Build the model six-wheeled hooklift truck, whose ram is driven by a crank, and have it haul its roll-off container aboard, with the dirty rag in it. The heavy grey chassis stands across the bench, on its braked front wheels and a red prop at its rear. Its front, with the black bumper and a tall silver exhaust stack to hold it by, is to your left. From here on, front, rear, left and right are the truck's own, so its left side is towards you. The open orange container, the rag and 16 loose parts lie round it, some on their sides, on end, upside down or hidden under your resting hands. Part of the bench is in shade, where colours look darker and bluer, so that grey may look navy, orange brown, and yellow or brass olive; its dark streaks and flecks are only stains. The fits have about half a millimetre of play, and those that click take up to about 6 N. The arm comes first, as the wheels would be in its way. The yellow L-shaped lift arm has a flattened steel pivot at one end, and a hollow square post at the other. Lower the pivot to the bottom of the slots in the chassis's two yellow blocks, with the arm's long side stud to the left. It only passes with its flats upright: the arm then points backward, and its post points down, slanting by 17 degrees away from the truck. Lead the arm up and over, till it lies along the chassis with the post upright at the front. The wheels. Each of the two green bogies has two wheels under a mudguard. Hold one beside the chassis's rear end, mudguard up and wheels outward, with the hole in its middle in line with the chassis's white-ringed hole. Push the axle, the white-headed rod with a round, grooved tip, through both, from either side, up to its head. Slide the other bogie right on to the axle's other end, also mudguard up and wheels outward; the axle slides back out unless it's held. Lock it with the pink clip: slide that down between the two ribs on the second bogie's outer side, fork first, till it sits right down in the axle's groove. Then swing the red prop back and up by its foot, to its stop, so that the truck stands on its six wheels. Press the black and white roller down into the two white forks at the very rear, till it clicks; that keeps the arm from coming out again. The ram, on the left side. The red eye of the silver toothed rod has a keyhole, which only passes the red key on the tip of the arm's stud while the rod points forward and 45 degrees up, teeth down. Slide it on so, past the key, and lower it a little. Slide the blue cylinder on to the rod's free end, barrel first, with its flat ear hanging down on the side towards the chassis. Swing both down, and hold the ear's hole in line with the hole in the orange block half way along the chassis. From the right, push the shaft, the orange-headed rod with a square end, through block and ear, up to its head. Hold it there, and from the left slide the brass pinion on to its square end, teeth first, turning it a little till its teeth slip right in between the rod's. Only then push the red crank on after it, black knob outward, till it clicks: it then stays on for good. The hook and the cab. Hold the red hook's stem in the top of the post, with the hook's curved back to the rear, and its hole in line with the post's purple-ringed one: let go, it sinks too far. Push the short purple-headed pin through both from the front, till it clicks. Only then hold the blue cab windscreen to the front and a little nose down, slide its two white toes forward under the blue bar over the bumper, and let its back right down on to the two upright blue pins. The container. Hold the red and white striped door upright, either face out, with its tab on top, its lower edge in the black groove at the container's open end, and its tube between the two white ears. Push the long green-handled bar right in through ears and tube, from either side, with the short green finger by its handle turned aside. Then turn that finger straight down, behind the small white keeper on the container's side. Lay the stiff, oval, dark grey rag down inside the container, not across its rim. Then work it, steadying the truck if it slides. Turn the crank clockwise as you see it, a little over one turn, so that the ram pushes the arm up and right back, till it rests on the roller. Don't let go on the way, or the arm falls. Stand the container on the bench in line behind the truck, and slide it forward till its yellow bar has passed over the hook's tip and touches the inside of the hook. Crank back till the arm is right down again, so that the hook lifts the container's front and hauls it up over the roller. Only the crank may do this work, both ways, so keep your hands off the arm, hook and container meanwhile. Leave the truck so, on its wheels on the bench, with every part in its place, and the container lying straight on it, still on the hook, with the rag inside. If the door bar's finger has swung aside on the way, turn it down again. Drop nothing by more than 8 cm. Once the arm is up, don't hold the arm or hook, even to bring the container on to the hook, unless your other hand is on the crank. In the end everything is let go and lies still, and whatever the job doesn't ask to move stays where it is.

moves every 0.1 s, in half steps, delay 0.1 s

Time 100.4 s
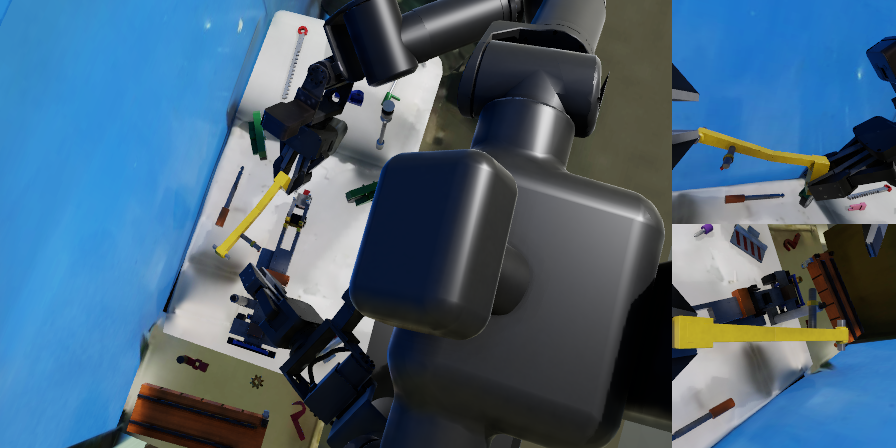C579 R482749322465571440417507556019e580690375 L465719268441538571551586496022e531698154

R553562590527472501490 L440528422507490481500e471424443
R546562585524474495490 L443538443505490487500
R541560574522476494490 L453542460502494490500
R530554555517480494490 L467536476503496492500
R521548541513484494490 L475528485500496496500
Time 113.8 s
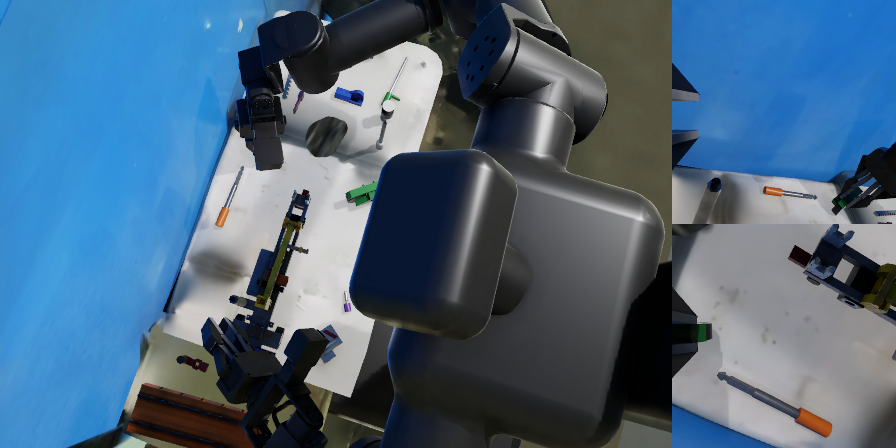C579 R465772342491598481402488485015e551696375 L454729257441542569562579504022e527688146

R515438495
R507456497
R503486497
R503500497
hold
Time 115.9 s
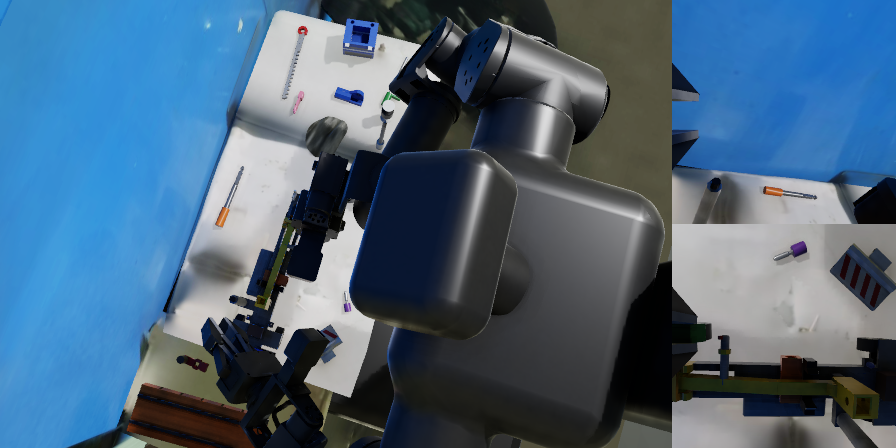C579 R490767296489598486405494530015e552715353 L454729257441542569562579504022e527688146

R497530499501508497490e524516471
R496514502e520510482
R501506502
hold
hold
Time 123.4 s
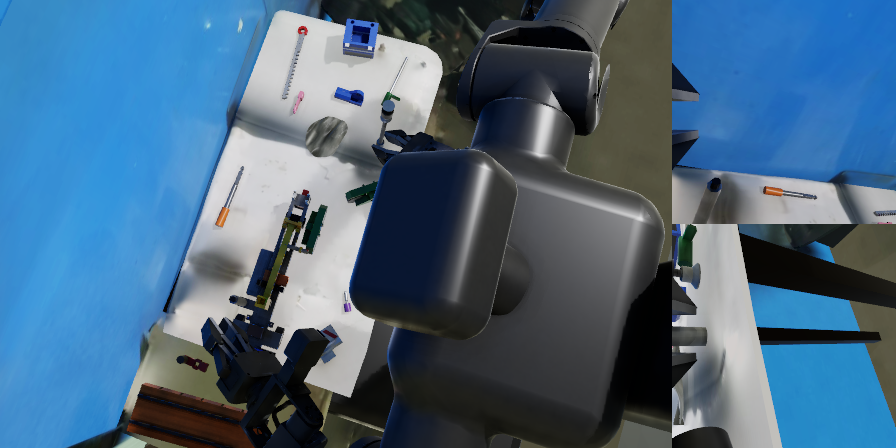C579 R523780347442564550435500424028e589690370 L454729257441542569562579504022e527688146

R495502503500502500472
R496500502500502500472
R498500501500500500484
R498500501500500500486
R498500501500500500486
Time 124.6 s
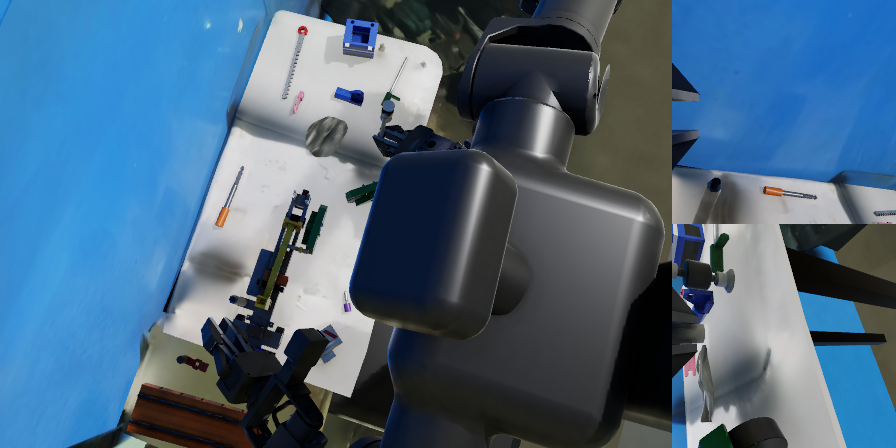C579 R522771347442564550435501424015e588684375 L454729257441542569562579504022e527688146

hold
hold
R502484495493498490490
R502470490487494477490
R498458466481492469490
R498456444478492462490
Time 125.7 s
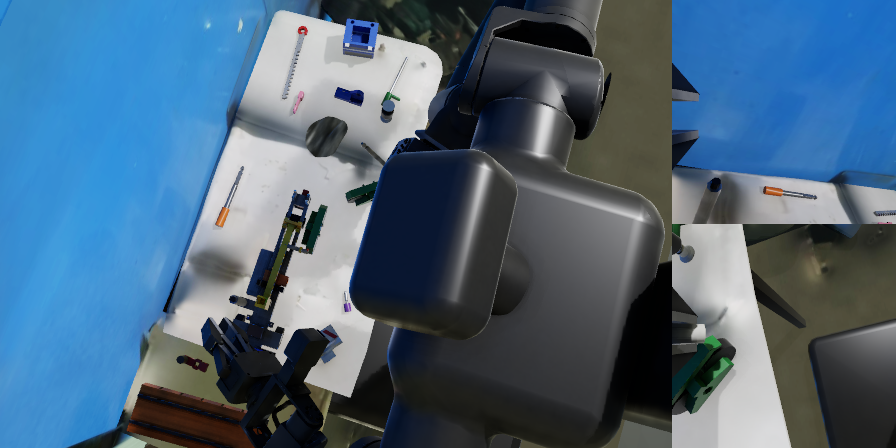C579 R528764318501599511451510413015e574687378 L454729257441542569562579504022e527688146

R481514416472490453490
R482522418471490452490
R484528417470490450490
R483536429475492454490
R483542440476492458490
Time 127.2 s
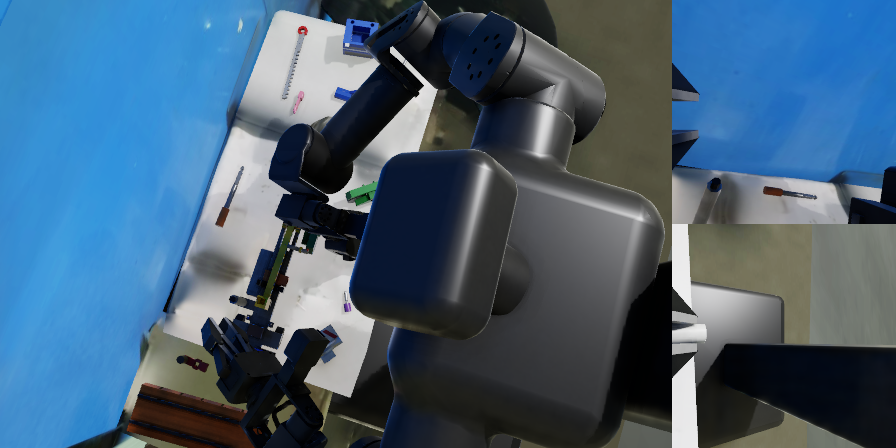C579 R523779291564574480469502405015e538709359 L454729257441542569562579504022e527688146

R498500501505502502490
R496502502508502503490
R496500502
R495500504e474482514
R493500503e465478516
R487502510
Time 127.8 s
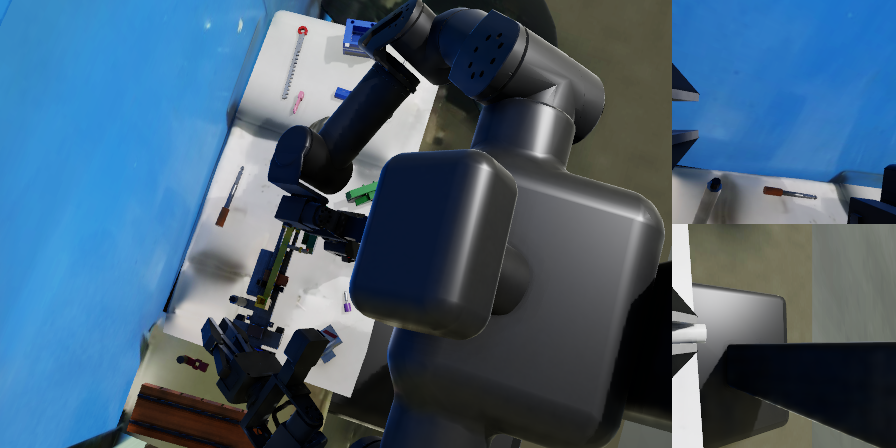C579 R522779292563575482468504405015e536707360 L454729257441542569562579504022e527688146

R490502507
R493500503
R492500502e478486506
R490500502e473484508
R488500508
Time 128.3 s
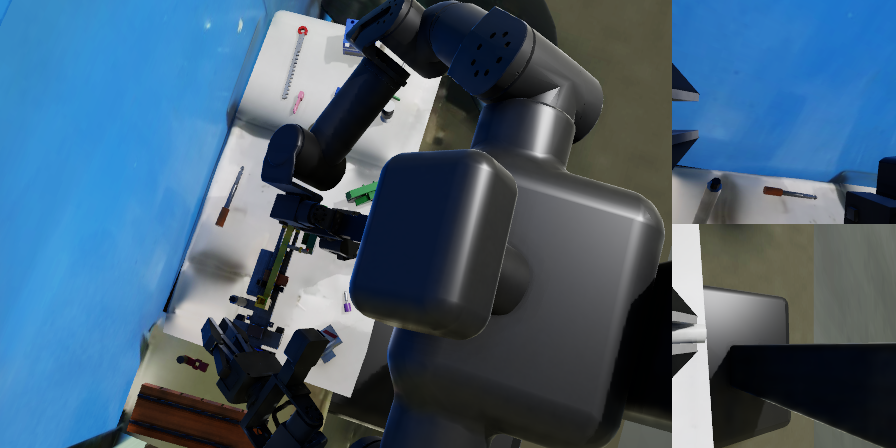C579 R520779293563575482468504405015e532705361 L454729257441542569562579504022e527688146

R491500504
R491500504
R489500505
R486500504e478486504
R486500504e476484505
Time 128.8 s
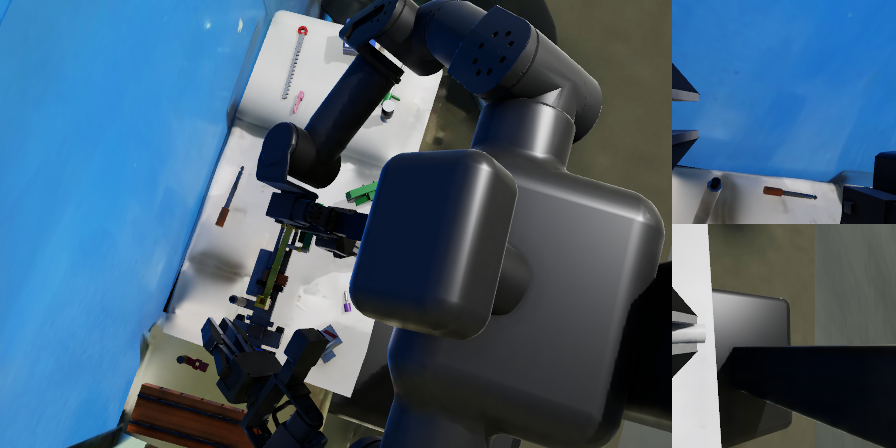C579 R519779293564575481468504405015e529704361 L454729257441542569562579504022e527688146

R484502508
R485502505
R486500504
R486500504
R487498506
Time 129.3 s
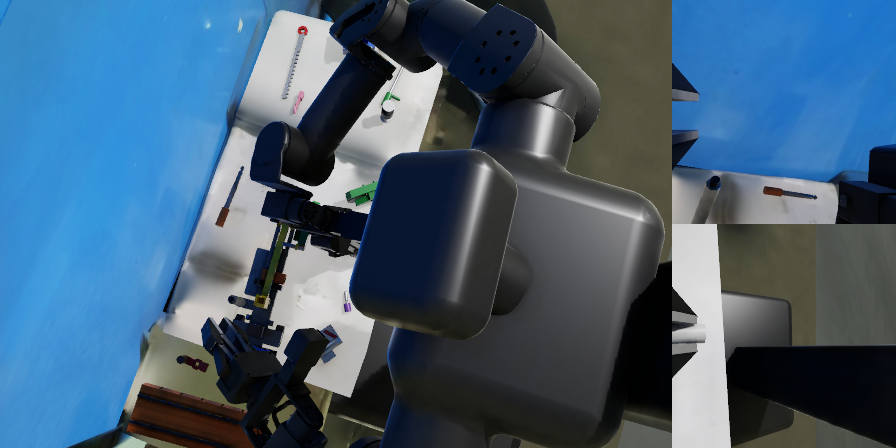C579 R517779294564575482468504405015e526702362 L454729257441542569562579504022e527688146

R488498508e483486506
R488498508e483484506
R486498513
R486498509
R487500506
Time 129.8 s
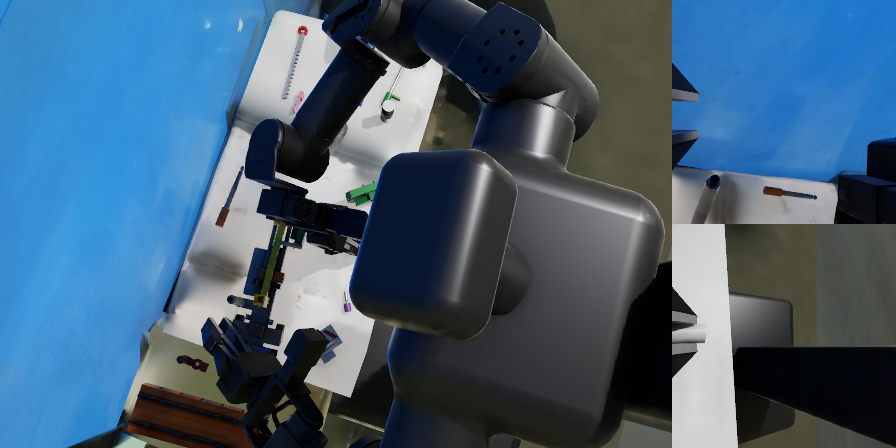C579 R515778295564575482468504405015e524700362 L454729257441542569562579504022e527688146

R487502506
R487502506
R485500507
R489500505e485490500
R495500503e487490501
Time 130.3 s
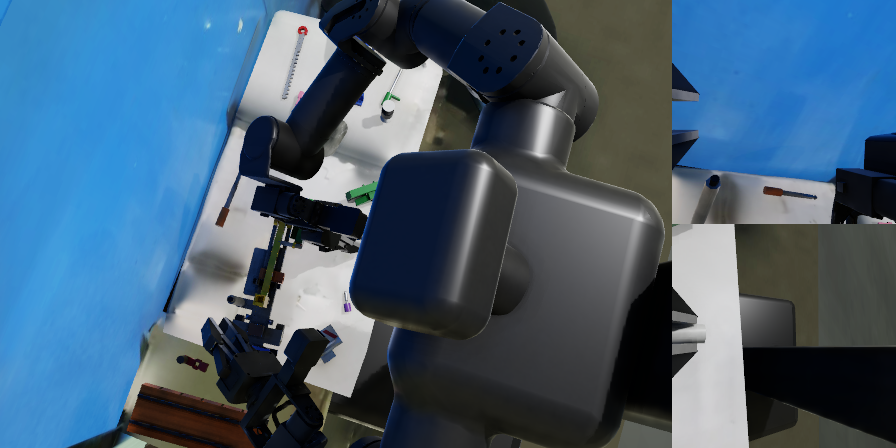C579 R512778296563575482468504405015e523700362 L454729257441542569562579504022e527688146

hold
hold
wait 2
R500500504500496500490
R502500508501492502490
R502500508501492502490
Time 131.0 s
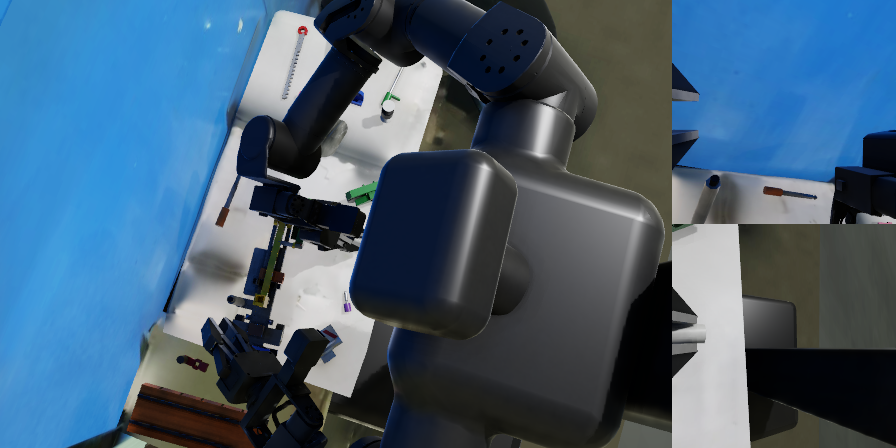C579 R512778297563576484470504405015e521699362 L454729257441542569562579504022e527688146

R502500508501490502490
R502500510501488502490
R502502510503490501490
R497502508
R492500506e485488500
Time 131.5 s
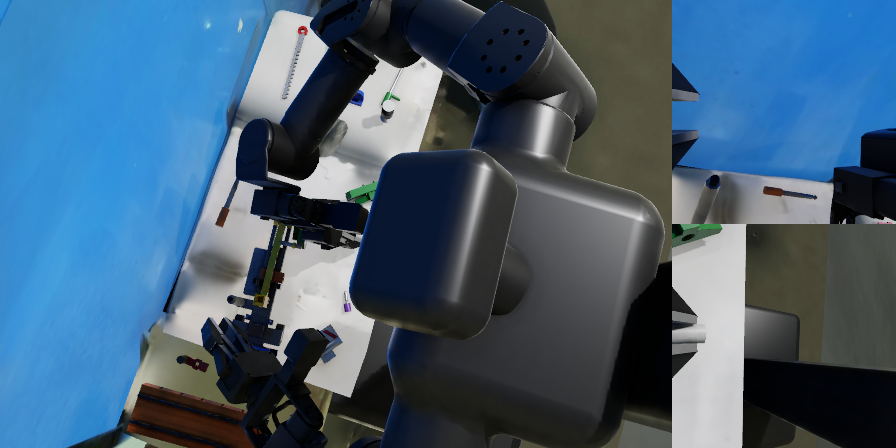C579 R512778299564576489477505403015e519698361 L454729257441542569562579504023e527688146

R490500507e483486501
R490500507
R495500503
hold
hold
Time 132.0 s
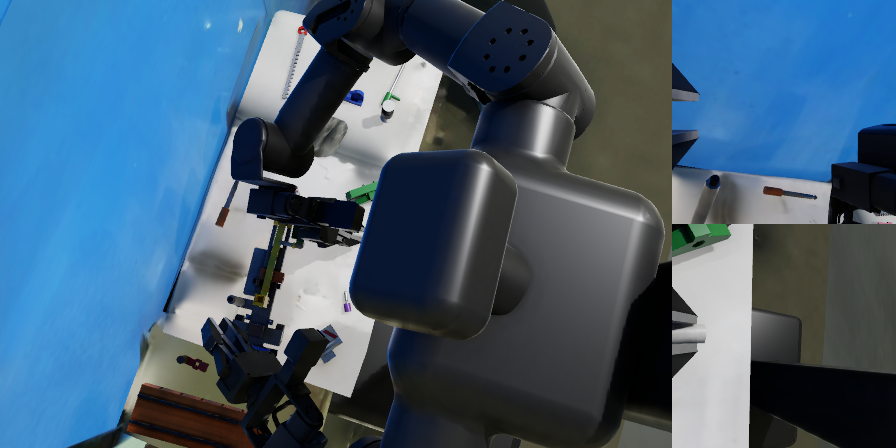C579 R511778300564576489478505403015e517697361 L454729257441542569562579504023e527688146

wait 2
R499500503498502501490
R500500504
R498500505
R497500503
R493500503
R490500502
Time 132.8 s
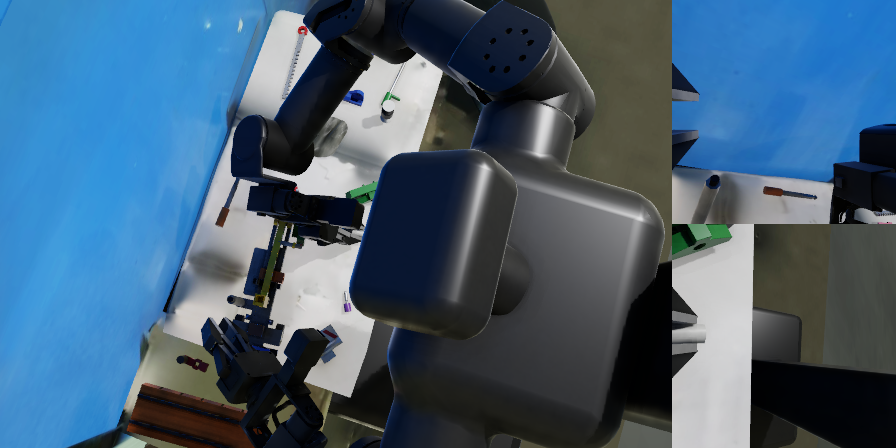C579 R511778301564576488477504403015e517696362 L454729257441542569562579504023e527688146

R487500501
R492500502
R492500502
R492500502e487492495
R490498502e485492496
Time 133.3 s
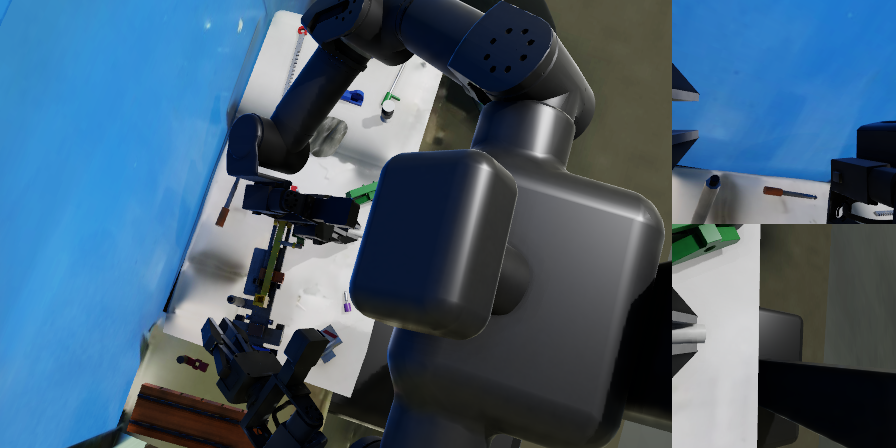C579 R509778301564576488477504403015e516696361 L454729257441542569562579504023e527688146

R491500504
R496500502
hold
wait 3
R500500500499498498490
R496502500
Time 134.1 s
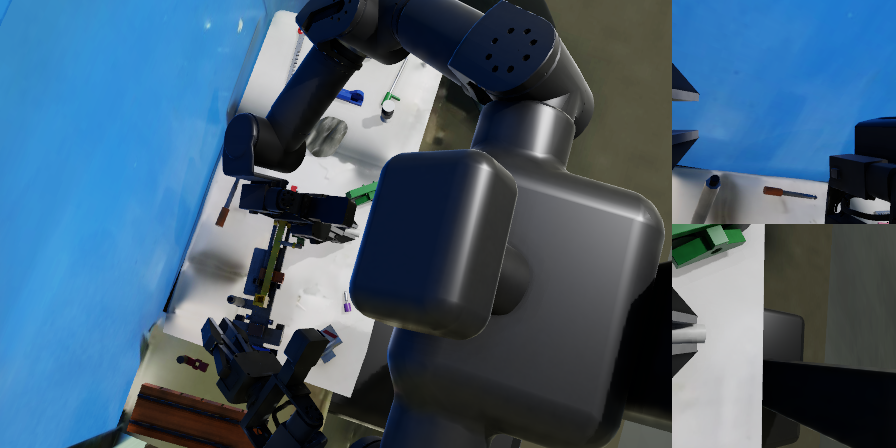C579 R508778301564576488477504403015e515695360 L454729257441542569562579504023e527688146

R490502502
R489500501
R492500502
R492500502
R490500502
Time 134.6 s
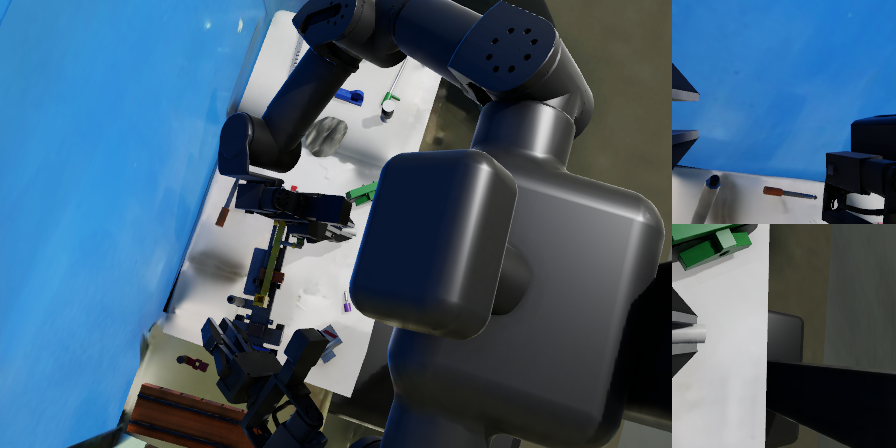C579 R506778302564576488478504403015e513695359 L454729257441542569562579504023e527688146

R489500501
R491500500
R492500502
R489500501
R487500501
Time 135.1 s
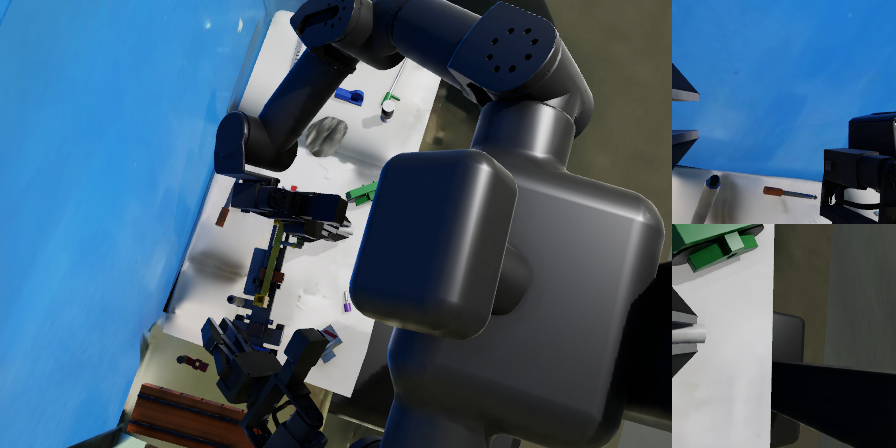C579 R504778302564576489478504403015e512695358 L454729257441542569562579504023e527688146

R489500501e488492497
R489500501e488490497
R487500501
R487500501
R489500501
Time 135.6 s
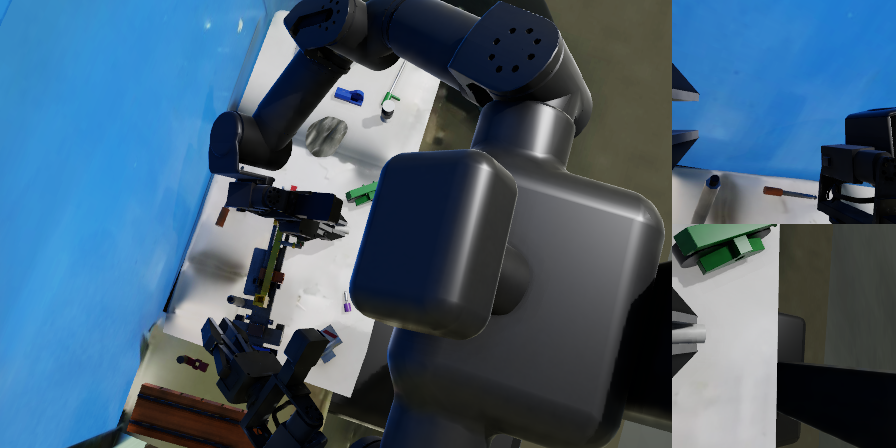C579 R502778303565576489478504403015e510694357 L454729257441542569562579504023e527688146

R494500501
R496500500
R496500500
R496500500
R496500500
R496500500
R496500500
R496500500
R496500500
R496500500
R492500502
R489500501
R489502501
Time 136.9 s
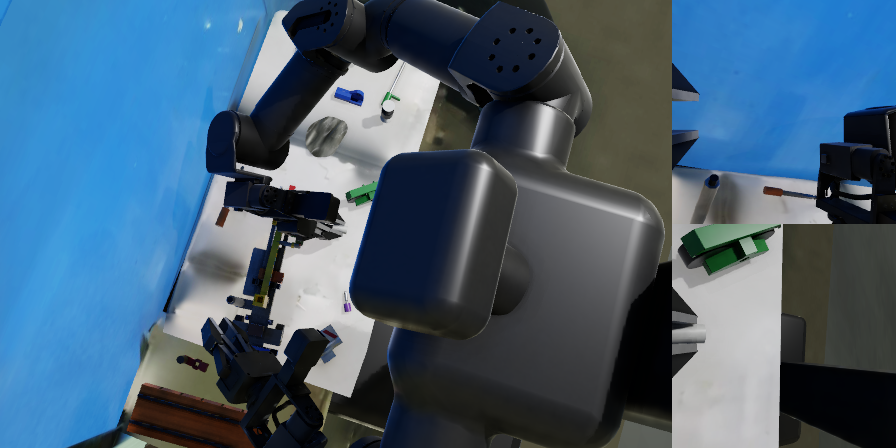C579 R501778303565575489478504402015e510694357 L454729257441542569562579504023e527688146

R494502501
R496500500
R496500500
R496500500
R496500500
R496500500
R496500500
R496500500
R499500498
R502500499
hold
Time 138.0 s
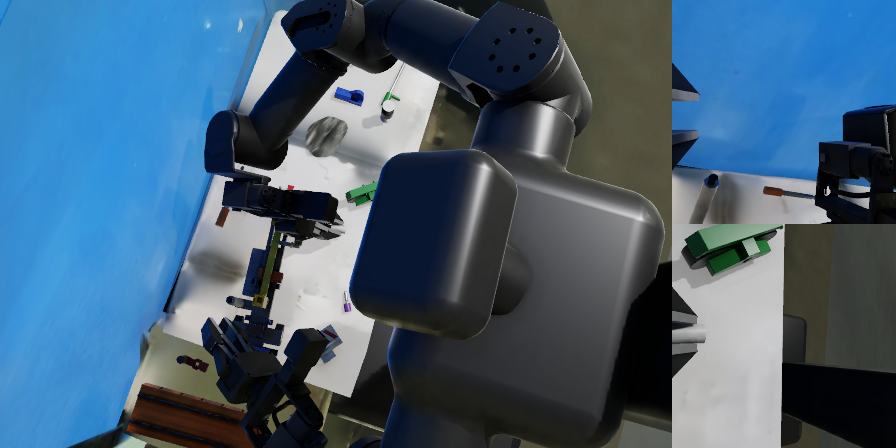C579 R501778303564576489478504403015e510694356 L454729257441542569562579504023e527688146

hold
R498502501
R496502500
R492502502
R490502502
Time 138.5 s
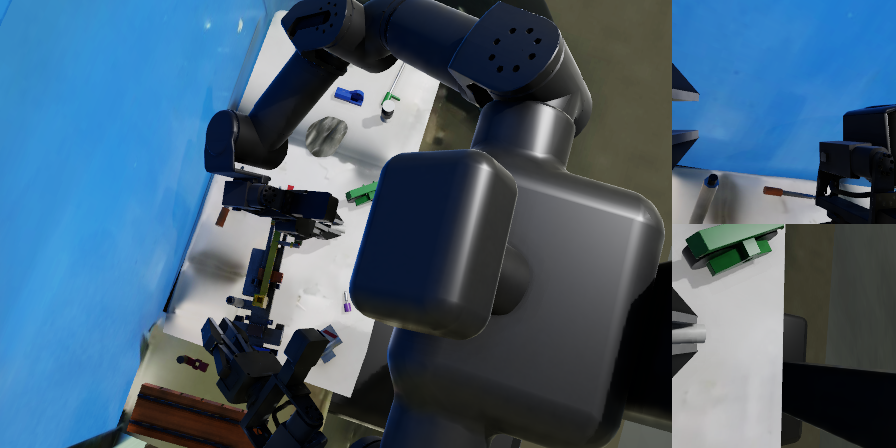C579 R501778303564576489479504402015e510694356 L454729257441542569562579504023e527688146

R492502502
R492500502
R494500501
R494502501
R494502501
R494500501
R494500501
R494502501
R494502501502500499514
R494500501502500499514
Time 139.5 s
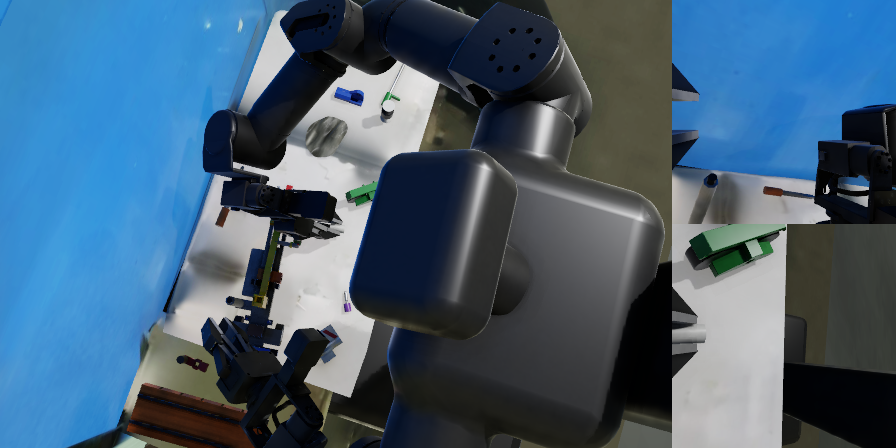C579 R500778303565575489479504402016e509694356 L454729257441542569562579504023e527688146

R496500500501500502511
hold
hold
hold
hold
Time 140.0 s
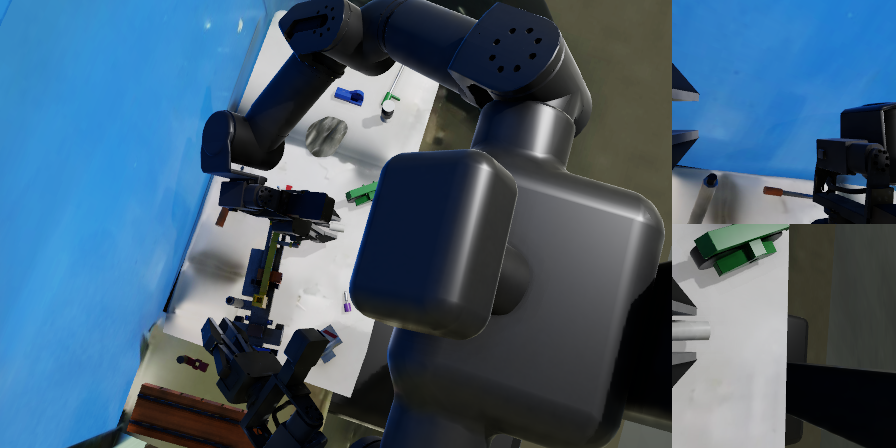C579 R499778303564576489479504402027e509693356 L454729257441542569562579504023e527688146

R501494502
R503488501497500499500
R495472503
R486460504
R486460502493510499500 L507502506513502494500
R491464504486522498500 L516506510524502491500
